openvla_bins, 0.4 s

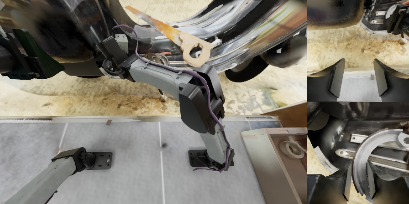R -174 -195 539, -30 -53 80, 95 -12 28, 30. L -316 -111 301, 4 -53 85, 100 5 -1, 58. Camera 549, 2 -41 -91

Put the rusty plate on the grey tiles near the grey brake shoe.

137 164 114 133 132 127 0 147 118 139 127 131 140 169
